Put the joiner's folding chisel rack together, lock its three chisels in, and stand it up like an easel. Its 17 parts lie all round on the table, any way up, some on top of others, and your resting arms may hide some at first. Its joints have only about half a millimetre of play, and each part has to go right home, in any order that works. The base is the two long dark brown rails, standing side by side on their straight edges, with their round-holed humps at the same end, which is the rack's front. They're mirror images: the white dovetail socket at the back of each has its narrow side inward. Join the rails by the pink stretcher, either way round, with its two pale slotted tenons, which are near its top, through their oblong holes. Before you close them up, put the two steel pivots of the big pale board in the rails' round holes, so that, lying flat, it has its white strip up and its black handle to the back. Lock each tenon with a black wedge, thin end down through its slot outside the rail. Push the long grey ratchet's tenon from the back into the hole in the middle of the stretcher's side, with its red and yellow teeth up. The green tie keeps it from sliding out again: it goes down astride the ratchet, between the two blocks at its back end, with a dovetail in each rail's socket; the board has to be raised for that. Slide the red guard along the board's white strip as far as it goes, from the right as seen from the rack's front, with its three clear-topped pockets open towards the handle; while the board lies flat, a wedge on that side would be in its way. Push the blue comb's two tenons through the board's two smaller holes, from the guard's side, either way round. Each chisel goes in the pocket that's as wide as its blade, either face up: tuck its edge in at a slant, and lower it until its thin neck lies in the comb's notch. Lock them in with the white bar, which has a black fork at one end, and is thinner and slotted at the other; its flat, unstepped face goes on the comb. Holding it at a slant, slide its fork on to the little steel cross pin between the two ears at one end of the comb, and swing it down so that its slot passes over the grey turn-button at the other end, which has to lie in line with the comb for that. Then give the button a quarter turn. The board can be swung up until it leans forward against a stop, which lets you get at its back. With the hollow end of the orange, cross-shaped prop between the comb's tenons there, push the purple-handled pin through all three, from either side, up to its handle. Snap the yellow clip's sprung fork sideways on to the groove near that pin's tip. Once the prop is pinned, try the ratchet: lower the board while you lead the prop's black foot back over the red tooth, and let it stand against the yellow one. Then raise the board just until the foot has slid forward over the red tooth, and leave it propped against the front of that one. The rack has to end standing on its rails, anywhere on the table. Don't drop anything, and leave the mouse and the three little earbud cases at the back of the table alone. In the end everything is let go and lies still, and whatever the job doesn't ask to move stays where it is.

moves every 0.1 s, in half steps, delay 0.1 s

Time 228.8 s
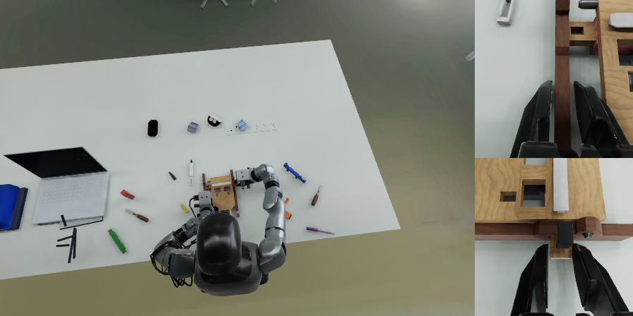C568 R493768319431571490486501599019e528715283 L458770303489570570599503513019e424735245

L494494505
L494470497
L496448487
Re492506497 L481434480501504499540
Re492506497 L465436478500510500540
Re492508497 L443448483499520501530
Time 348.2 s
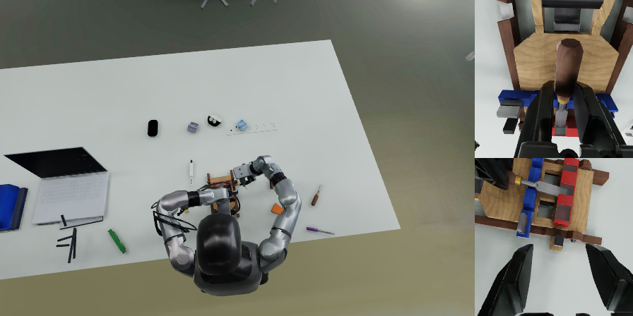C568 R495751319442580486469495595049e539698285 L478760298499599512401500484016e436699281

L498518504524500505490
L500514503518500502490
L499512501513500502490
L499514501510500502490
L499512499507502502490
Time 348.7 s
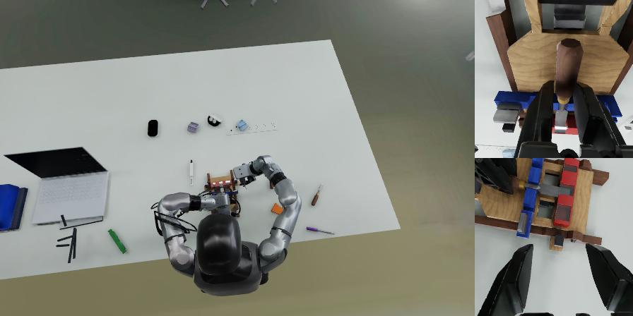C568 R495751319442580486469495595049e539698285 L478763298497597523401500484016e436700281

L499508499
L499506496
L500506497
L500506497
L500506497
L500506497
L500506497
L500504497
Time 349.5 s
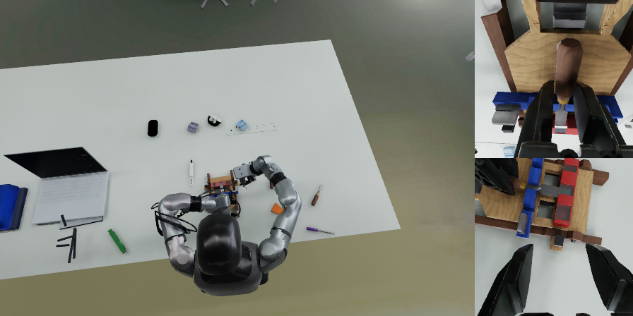C568 R495751319442580486469495595049e539698285 L478763298496597525401500484017e436701281

L500504497
L500504497
L500504497
L500504497
L500504497
L500504497
L500504497
R516506502507488493489 L500504497500500500514
R532510502516474488489 L500504497500500500506
R548516504523464481494 L502482496
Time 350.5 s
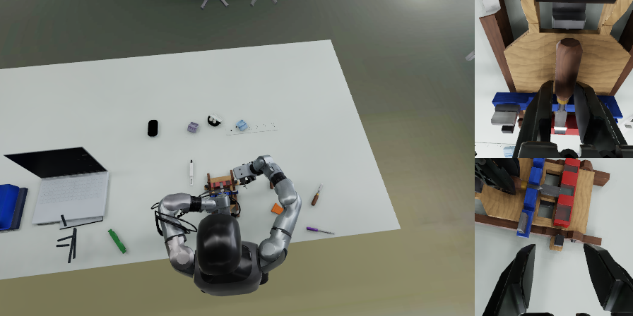C568 R497751319444582486464492593039e539698285 L478763298495597525401499484023e436700281

R551518502522462479500 L504462493
R549518503520460478500 L503444492
R549518503520460478500 L502438493
R552518503523462478500 L503458494
R554518502522462479500 L503480494
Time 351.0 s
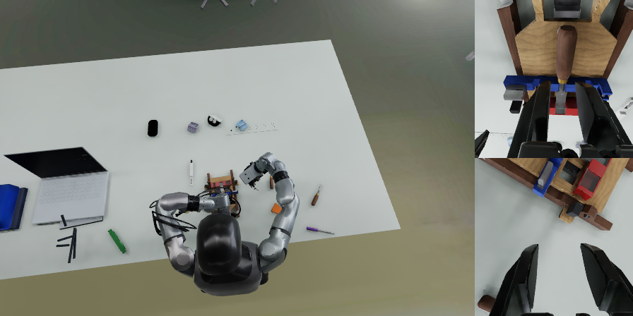C568 R507755320461591486437485576038e537699286 L478754298496597526401500485022e435696280

R552518500520460478500 L500492497
R554516504522462479500 L500494500e504484502
R555518503522462477500 L500494500e504482502
R554516504522460477500
R552512506522460477500
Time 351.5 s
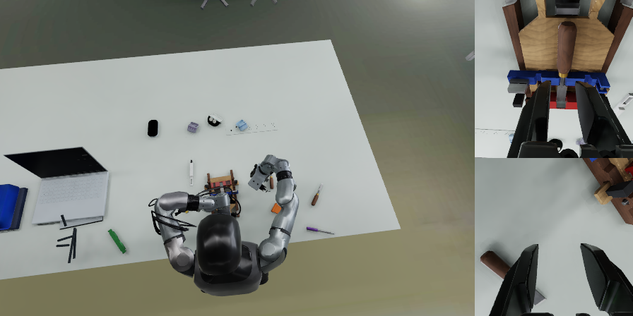C568 R517758321477597493416484552038e538698286 L478754297496597525401500485022e435694280

R556514505522462477500
R552514503520462478500
R552516500520460478500
R548516504520462478500
R542514504519466479500
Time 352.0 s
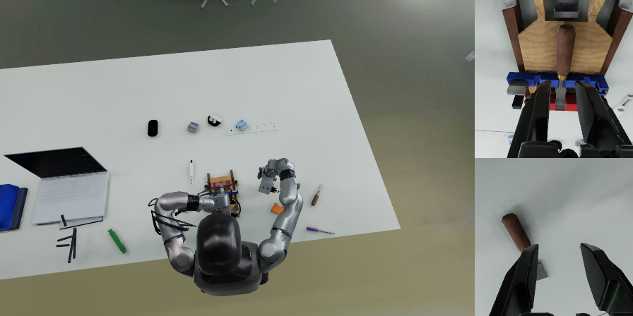C568 R528761322490599504404489525038e540694285 L478754297496597525401500485022e436694280

R535512505516472482500
R524506505510484488500
R521504505507486490500
R520502506507488490500 Le504490502
R524504505509486489500 Le504488502
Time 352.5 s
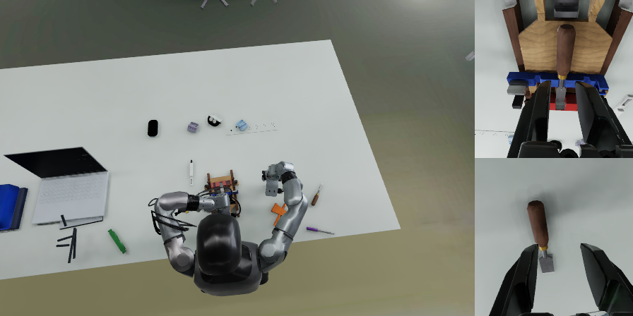C568 R532762322496599511401495510038e544692283 L478753297496597526401500485022e436694280

R524504505510484490500
R524504505510484490500 L500506497
R520504503507488490500
R511502503504492493500
R508502503
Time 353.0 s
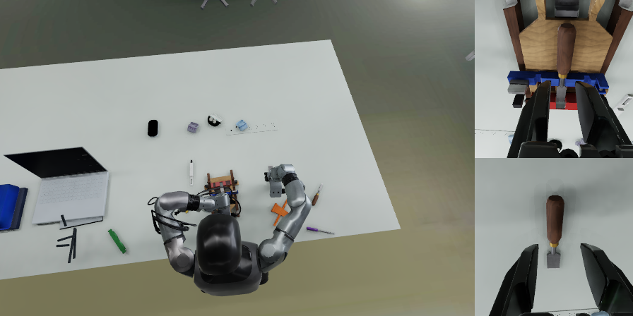C568 R535763323499599516400499501038e545691282 L478753297496597525401500485022e436692281

R507500502
R507500502
R507500502
R507500504
R507500502
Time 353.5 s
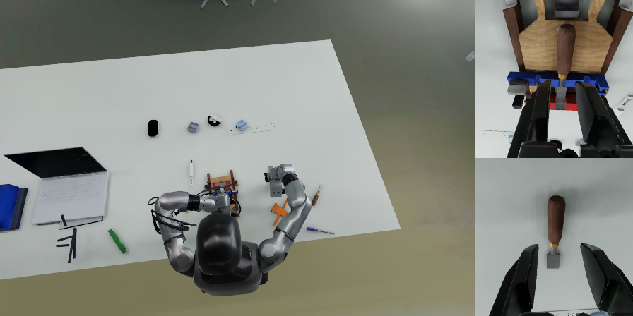C568 R535763323499599516400499500038e545691282 L478753297496597525401500485022e436692281

R508500503
R507500502
R507500502
R506500503
R506500503
R507500502
R508514512
R508524517500502497500
R512524516
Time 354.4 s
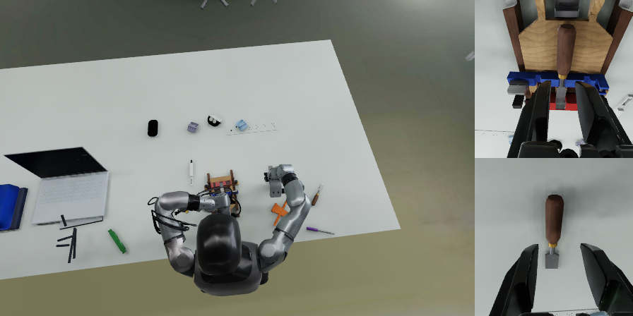C568 R535764323499599516400499500038e545692283 L478754297496597525401500485022e436692281

R520522509500504494500
R517522503
R513522502
R514518503
R511518503
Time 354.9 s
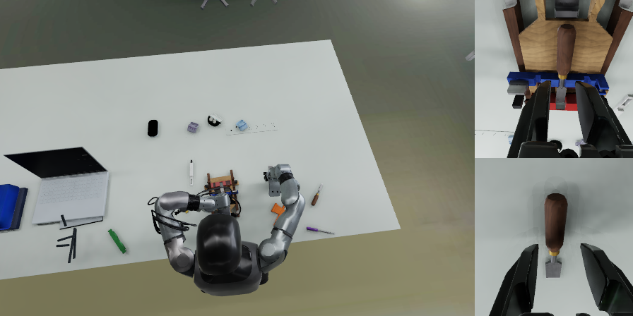C568 R535769325499599516400499501038e541696284 L478754297496597525401500485022e436692281

R513518502
R511514500
R514508500
R511504500
R511504500
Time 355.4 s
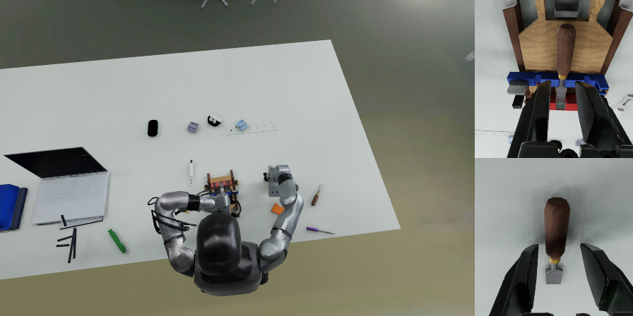C568 R535771325499599516400499502038e541697285 L478754297496597525401500485022e436692281

R511504500
R511504500
R513504499499498496461
R513502499499498496461
R513502499499500496476
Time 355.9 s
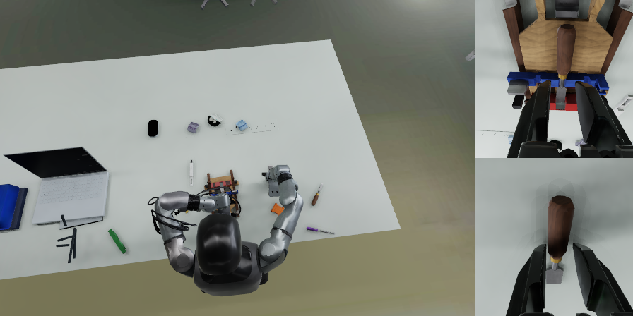C568 R535771325499599516400498501016e540697285 L478754297496597525401500485022e436692281

R510502499499500496484
R510502499500500494484
R510502499500500494484
R509500497
R509496497
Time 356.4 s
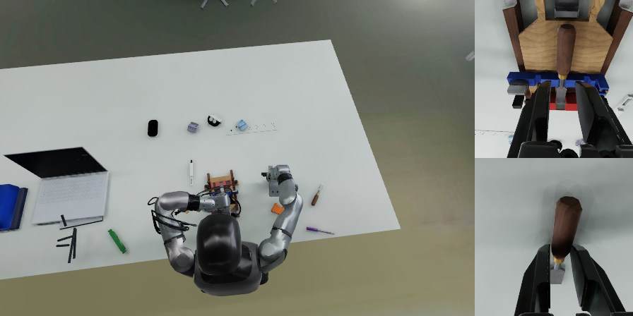C568 R536771325499599516400499501016e540697285 L478754297496597525401500485022e436692281

R509496497
R506498500
R506498503
R506498503
R506498503
R506498503
R506498503
R506498503
R506498503
R506498503
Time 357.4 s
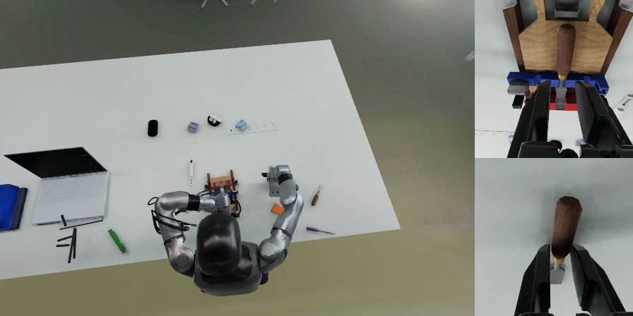C568 R536771325500599515400500501016e541697285 L478754297496597525401500485022e436692281

R506498503
R506498503
R506498503
R504498502 L491496505493490490527
R504498502 L486490511488478481527
R504498502 L484486515482472473515
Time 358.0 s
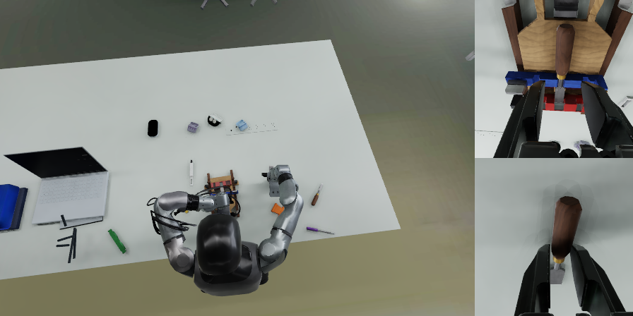C568 R536771325500599515400500501016e541697285 L477753298499598522402503479046e434693279

R504498502 L485484517481470471500
R506476503 L485484517481470471500
R504452502 L487482518481470471500
R500434497 L487482518481470471500
R489434488497496500490 L490482518483470470500
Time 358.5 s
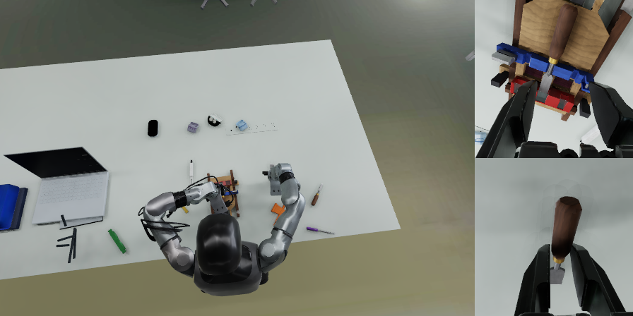C568 R537764325501599516400501502016e542692284 L472751302515598509413517455048e426693275

R475434482496494501490 L490482515485474473500
R468432475497494500490 L490482515487476477500
R465436472 L491484514488480478500
R449454463496494501490 L492484515488480478500
R438468457496492501490 L490484515488478478500
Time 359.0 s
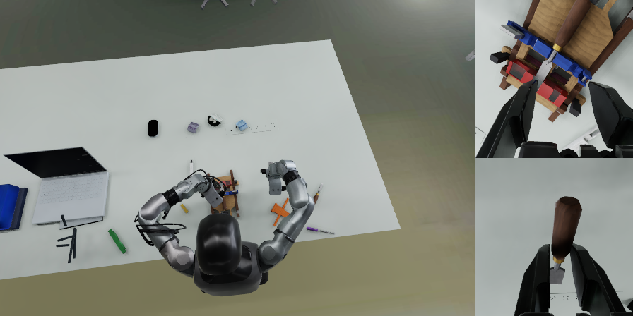C568 R532750322502599516400502499016e546684281 L470749304528596503424524439048e422694272

R432476454497490503490 L492484515489478480500
R429484454497490503490 L491484514489478480500
R428492453499492501490 L491482514489478480500
R428498455499492501490 L490482515489480480500
R426498454499492501490 L490482515488480478500
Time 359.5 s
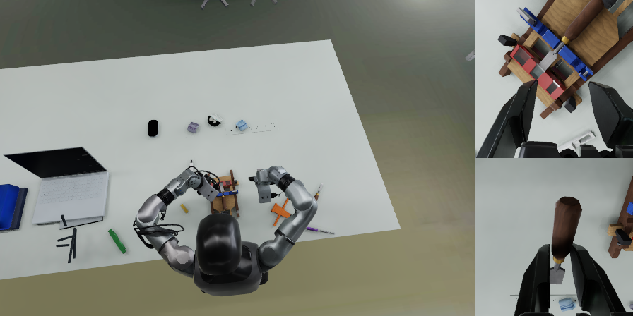C568 R517746311500599513400501491016e546680280 L467747307542591500440527424048e420696270

R426498454499492501490 L490482515488478478500
R426496454497492503490 L488482517488478478500
R428498453497492503490 L488480517489478480500
R429500454497492500490 L488480517491478478500
R431502455499492501490 L488480514491478478500
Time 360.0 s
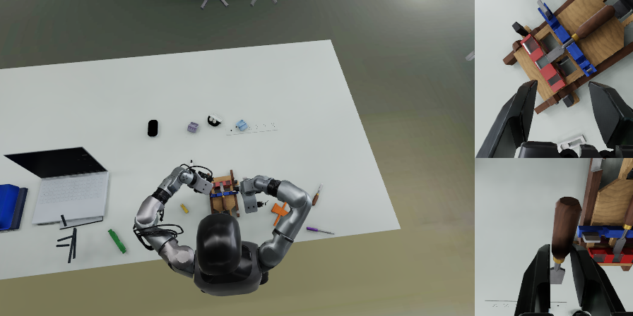C568 R502747301500599511401501484016e540679283 L464745310554584499457527414048e418698269

R435512460499492501490 L493486510493486484500
R446520466 L498488507497494491500
R454522472499496501490 L501490504
R465520478 L503492503
R474516484 L503492503
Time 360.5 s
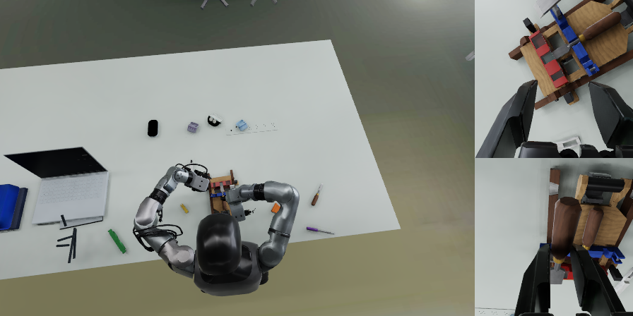C568 R491750294499600510402501480016e533681286 L463744311559581500464526410048e418698268

R482518492 L503492503
R489518500500498500490 L503492500
R494520503 L503492500
R496518507 L503492500
R497520506 L501492501
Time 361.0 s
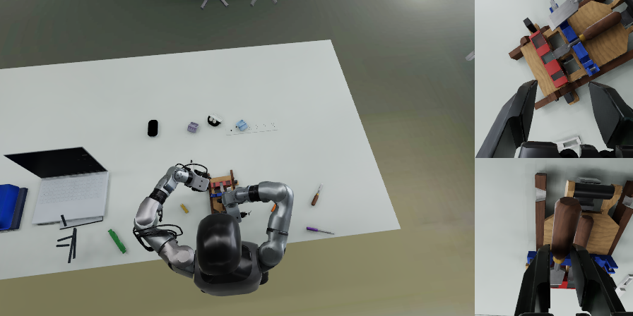C568 R488754293499600509402501479016e529684288 L463744311559581500464526410048e418698269

R496518504 L501492501
R496518504 L501494501
R497512503 L501494501
R499506501 L501494501
L501494501
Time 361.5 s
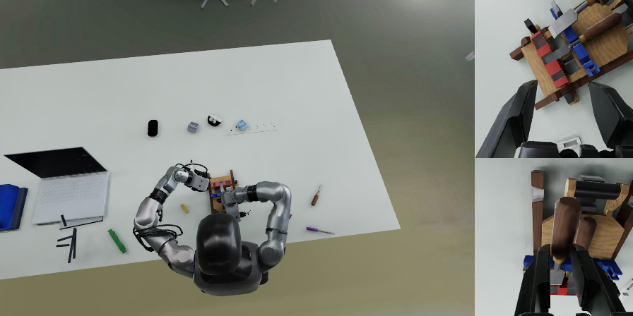C568 R488757294499600509402501479016e528686288 L463744311559581500464526410048e418698268

L501494501
L501494501
L501496501
hold
hold
hold
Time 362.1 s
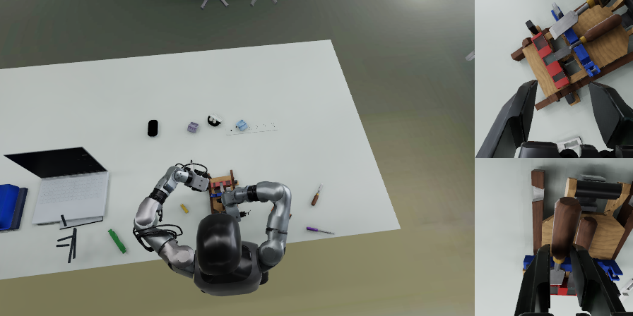C568 R488757294499600509402501479016e528686288 L463743311560580500464526410048e418698268

R500506503499500501490
R501510507497500503490
R504512510497502503490
R503508509
R501504507
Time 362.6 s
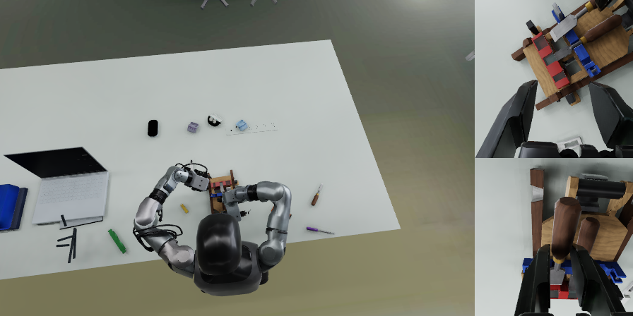C568 R488759294498600508402499479016e528687288 L463743311560580500464527410048e418698268

R501502504
hold
hold
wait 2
R500500506
R500502508497500500490
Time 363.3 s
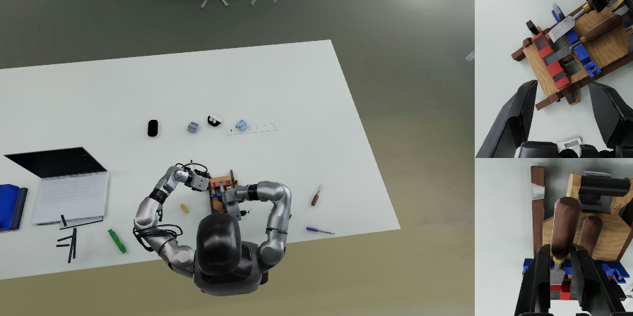C568 R488759295498600508402499480016e528687288 L463743311560580500464527410048e418698268

R500502508
R498500504
hold
hold
R500500503
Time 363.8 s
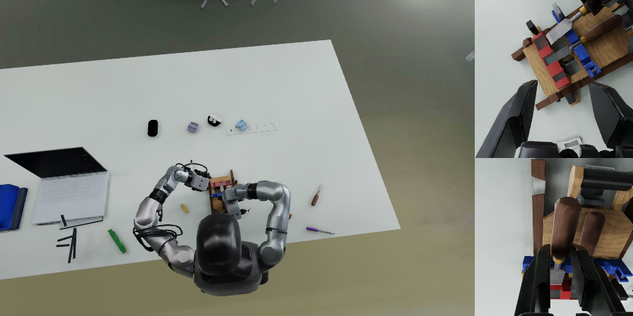C568 R488759296498600507402499479016e528688289 L463743311560580500464527410048e418698268

R500500506
R498500507501500501490
R498502507
R500502508
R500502511503500500490
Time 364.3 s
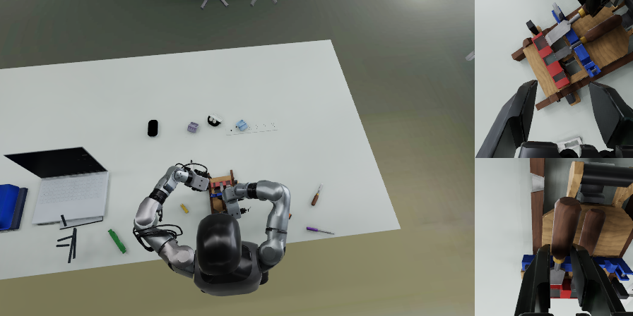C568 R488760297497600507402499479016e527688289 L463743311560580500464527410048e418698268

R500502508
R501500504
R501500501
hold
R500500506
R498502510
R500502514503500500490
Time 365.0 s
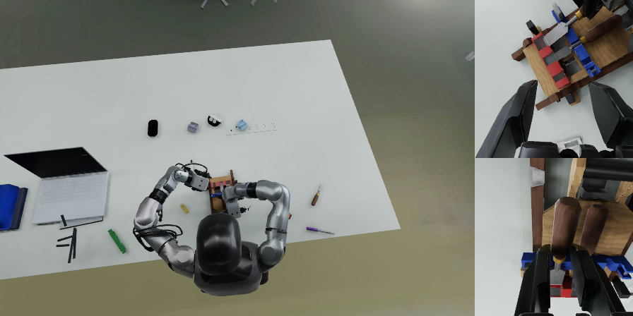C568 R487760299497600508402499479016e527688289 L463743311560580500464527410048e418698268

R500502514
R500506511510500502490
R500510508516502502490
R498514507520502503490
R500514506523500504490
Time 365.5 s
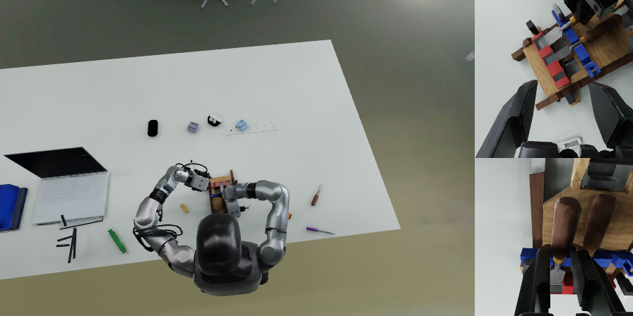C568 R487762301496599516402499480016e527689289 L463743311560580500464527410048e418698268

R501514504520500503490
R503512500516500502490
R503508500508500500490
R501504499
hold
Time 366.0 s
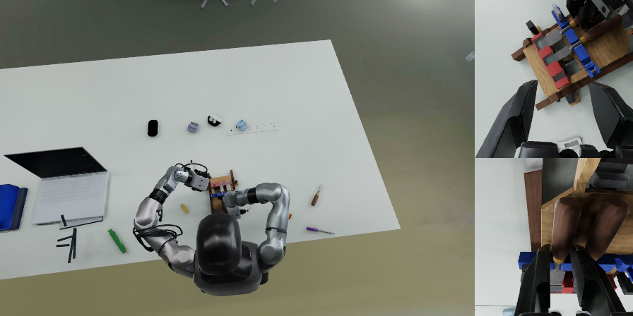C568 R487763301494597525402499480016e527691289 L463743311560580500464527410048e418698268

R501504499
hold
R503502497
R503502497
R503502497
R503502497
R503502497
R503502497
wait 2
R501502499500500500514
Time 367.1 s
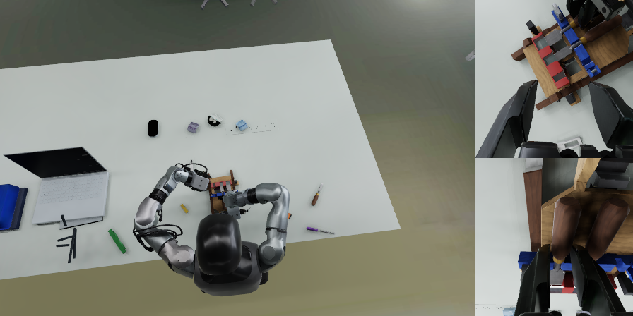C568 R487764301494596526402500480016e527691289 L463743311560580500464527410048e418698268

R501502499500500500508
R501502499500500500505
hold
hold
hold
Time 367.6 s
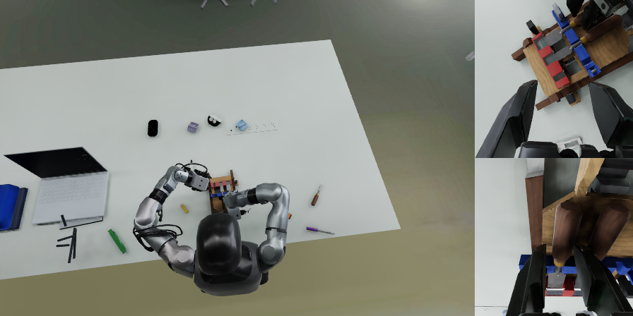C568 R487764301494597525402500480024e529690288 L463743311560580500464527410048e418698268

hold
R498472504
R498448504
R514424512501504510515
R531416518502506517515
R556414524504508524508
R567418528503508527500
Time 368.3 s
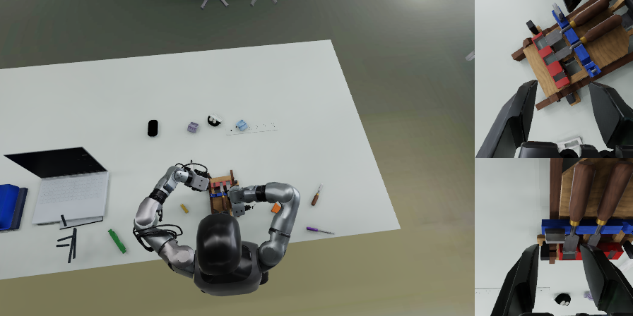C568 R494749306489595530401493485038e538682284 L463743311560580500464527410048e418698268

R570442525504508521500
R566464520502506514500
R565480519501506510500
R548486516503506506500
R549492514501506504500
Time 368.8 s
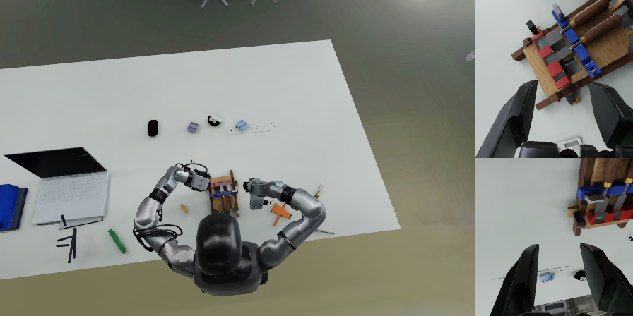C568 R511741311481593533402482494038e553677272 L463743311560580500464527410048e418698268

R560494515501508501500
R577494518501512501500
R556496510500508500500
R559500507499508499500
R565504505497510497500
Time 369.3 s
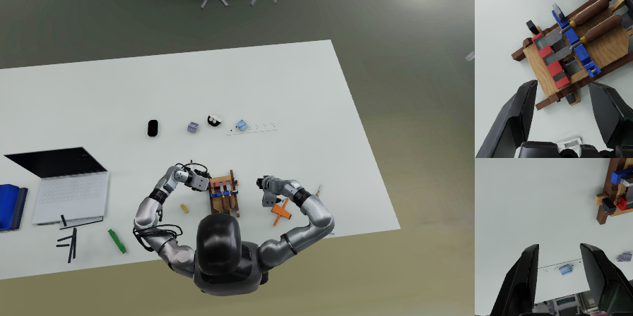C568 R523740313482592534402481500038e558677266 L463743311560580500464527410048e418698268

R582504505497514497500
R558504503496508498500
R559508499494510497500
R568512496494512497500
R584514495493516496500
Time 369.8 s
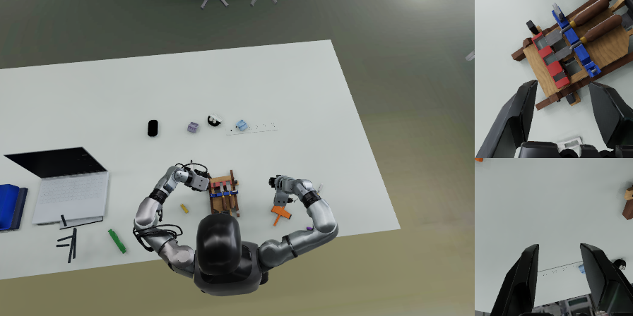C568 R538741313487593534402483509038e560677262 L463743311560580500464527410048e418698268

R561510498494512497500
R561512492493512496500
R568516488493514496500
R583520486492518494500
R560514490493514496500
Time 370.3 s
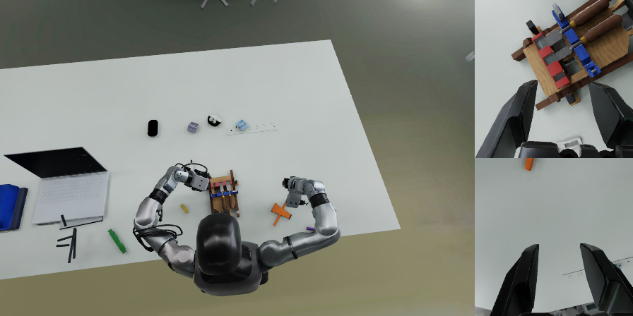C568 R552744311493595530403487518038e561678260 L463743311560580500464527410048e418698268

R563518488493514496500
R567524484493516496500
R578530478490518493500
R556522486493514496500
R554526485493514496500
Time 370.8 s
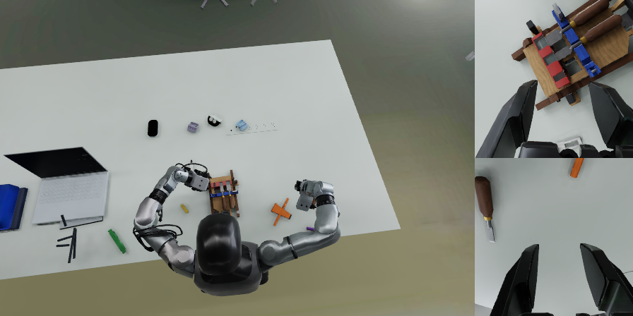C568 R567749308500597525405492531038e562680261 L463743311560580500464527410048e418698268

R560536479492518497500
R569542477492520494500
R556530486495516494500
R548524487496514496500
R543522487496514496500
